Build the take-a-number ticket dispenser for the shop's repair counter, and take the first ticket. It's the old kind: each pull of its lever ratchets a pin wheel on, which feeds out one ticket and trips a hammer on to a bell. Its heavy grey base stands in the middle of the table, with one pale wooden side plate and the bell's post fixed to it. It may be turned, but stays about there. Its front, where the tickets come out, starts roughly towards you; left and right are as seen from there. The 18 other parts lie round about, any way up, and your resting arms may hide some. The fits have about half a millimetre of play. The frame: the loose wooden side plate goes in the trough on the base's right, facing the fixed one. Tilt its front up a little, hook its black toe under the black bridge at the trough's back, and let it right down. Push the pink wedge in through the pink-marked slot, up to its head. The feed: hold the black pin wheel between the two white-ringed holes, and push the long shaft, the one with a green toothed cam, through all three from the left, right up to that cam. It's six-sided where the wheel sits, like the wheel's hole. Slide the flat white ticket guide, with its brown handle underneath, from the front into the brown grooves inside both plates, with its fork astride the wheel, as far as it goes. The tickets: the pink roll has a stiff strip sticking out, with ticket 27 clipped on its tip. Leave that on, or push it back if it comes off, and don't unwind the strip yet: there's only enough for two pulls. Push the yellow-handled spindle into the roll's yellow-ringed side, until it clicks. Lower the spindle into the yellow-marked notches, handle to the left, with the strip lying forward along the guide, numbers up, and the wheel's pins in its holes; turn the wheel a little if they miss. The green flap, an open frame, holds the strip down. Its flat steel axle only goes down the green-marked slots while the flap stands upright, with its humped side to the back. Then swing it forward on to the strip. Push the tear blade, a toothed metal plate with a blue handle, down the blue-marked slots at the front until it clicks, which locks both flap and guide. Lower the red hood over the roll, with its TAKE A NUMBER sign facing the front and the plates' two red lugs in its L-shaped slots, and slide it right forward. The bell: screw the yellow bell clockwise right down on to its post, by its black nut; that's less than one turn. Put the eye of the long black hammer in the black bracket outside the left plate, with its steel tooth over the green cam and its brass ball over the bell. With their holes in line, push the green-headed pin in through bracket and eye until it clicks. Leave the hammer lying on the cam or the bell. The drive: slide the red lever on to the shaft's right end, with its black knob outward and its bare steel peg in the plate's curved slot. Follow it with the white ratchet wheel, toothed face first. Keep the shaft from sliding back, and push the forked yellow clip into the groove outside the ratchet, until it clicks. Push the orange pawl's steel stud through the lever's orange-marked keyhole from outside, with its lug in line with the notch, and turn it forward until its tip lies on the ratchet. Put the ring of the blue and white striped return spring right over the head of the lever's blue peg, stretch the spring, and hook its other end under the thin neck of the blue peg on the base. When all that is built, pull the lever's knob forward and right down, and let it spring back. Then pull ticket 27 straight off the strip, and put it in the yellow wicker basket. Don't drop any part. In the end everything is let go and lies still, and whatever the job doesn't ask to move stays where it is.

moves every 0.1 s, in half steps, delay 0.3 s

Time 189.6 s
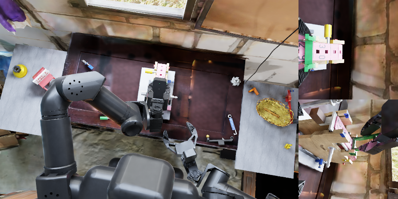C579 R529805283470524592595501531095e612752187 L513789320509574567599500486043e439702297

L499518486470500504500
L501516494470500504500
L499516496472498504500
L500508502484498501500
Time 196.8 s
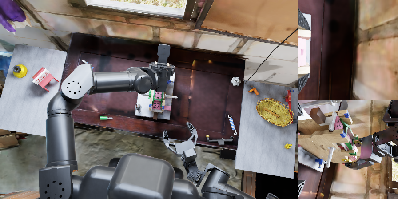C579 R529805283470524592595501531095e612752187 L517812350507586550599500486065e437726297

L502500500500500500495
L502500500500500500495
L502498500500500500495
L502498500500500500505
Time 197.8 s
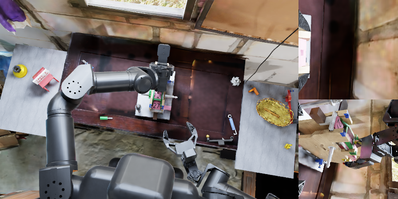C579 R529805283470524592595501531095e612752187 L517812350506586550599500487064e437726297

L496500501
L496500501
L496500501
L496500501
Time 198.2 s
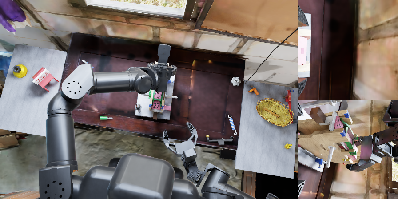C579 R529805283470524592595501531095e612752187 L517812350507586550599500486080e437726297

L496500503
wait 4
L496486493
L497472484
L497450476
L496436472500502500500
L474412485494516511500
L454396497490532522500e465430501
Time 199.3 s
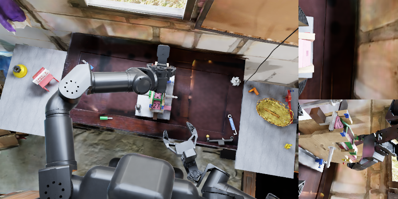C579 R529805283470524592595501531095e612752187 L516809348506587550599500486081e434724297

L426388519491546535500e471414496
L410400518484556542500
L392420522481562549500
L382438524482568553500
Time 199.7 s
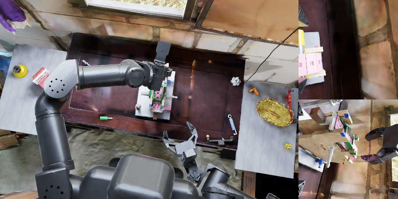C579 R529805283470524592595501531095e612752187 L508793344503590543594512469081e429713297

L375472519479570557500
L375492517479570559500
L386530509477570556500
L375552507474578562500
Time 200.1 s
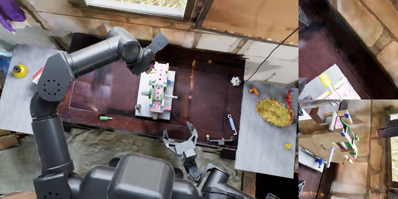C579 R529805283470524592595501531095e612752187 L486780347488594533562533428081e431699296

L359578509471586569500e505444485
L346600507469592576500e512456487
L340622498467592578500e514488497
L343634489466580574500e513522505
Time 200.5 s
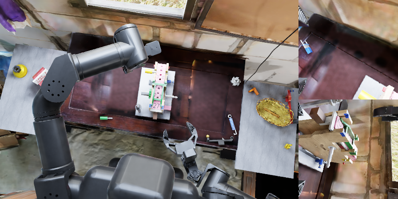C579 R529805283470524592595501531095e612752187 L470785351474592531524537410081e435696295

L372632483473560559500
L412620487481542539500
L446598497487530525500
L456586497490522520500e496574509
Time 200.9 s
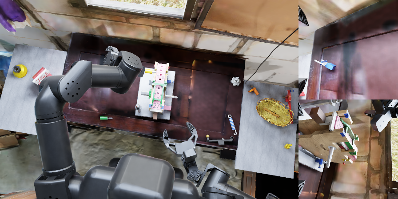C579 R529805283470524592595501531095e612752187 L443809353452580536458516411081e437697296

L473570497495516513500e485570507
L478564490493508507500
L489542494497506505500
L491526498499504504500
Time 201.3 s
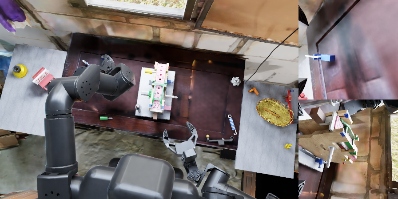C579 R529805283470524592595501531095e612752187 L436824354448575541442504419081e439707297

L500514498e490518500
L502506498e488512500
L501504494
L503504495
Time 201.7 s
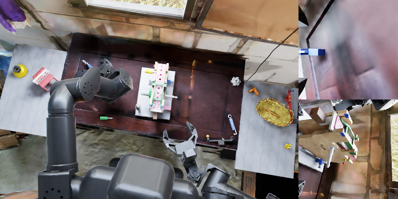C579 R529805283470524592595501531095e612752187 L433831353447574542439500421081e438714298

L501502496
L501502496
L501502496
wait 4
L500502500500500500460
L500502500500500500460
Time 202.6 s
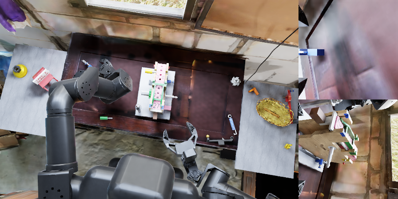C579 R529805283470524592595501531095e612752187 L433832353447574541438500421081e437716298

L500502500500500500465
L500500500500500500483
L500500500500500500494
hold
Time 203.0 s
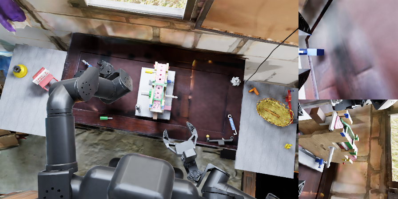C579 R529805283470524592595501531095e612752187 L433832353447574541438500421050e437716298

hold
hold
hold
hold
